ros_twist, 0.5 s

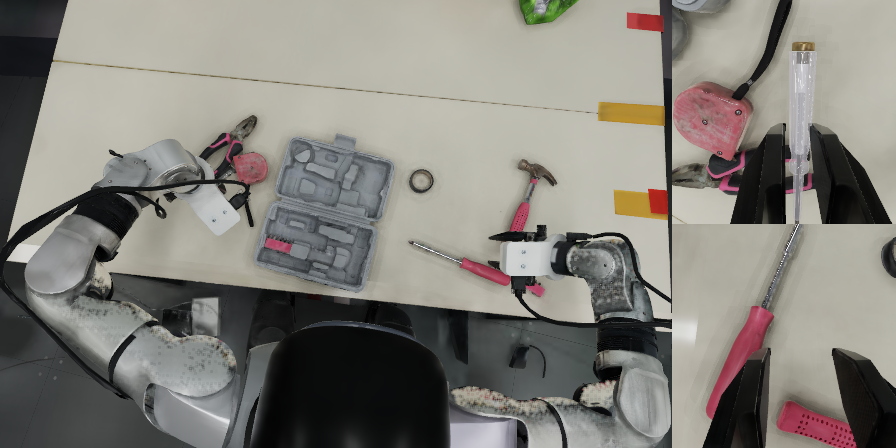R 237 -231 65, 14 58 -81, 96 12 25, 34. L 266 238 56, 10 -12 -99, -71 69 -16, 11. Camera 96 16 755, 21 2 -98, 14 -99 1

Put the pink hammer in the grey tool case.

right_twist: {linear: {x: 0.043, y: -0.020, z: 0.020}, angular: {x: -0.51, y: -0.21, z: 0.48}}
right_gripper: {position: 0.034}
left_twist: {linear: {x: -0.004, y: -0.052, z: 0.009}, angular: {x: 0.18, y: -0.03, z: -0.70}}
left_gripper: {position: 0.000}
